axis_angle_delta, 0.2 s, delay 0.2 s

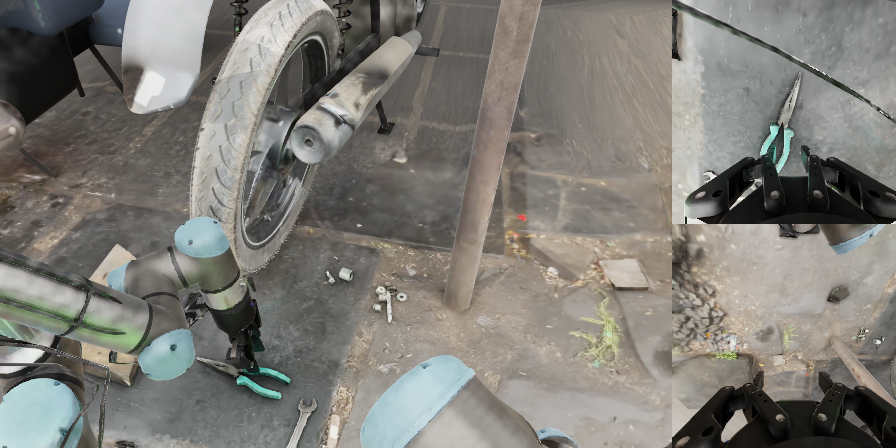R 369 -477 426, 49 -2 -87, 2 100 -1, 87. L 291 207 48, 3 -20 -98, 99 14 1, 44. Camera -334 -100 928, 76 18 -63, 23 -97 0

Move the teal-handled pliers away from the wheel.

right gripper: 8.8
left position: -1.1 5.1 -0.5; rotation: -0.02 0.02 -1.00 16.6; gripper: 4.4
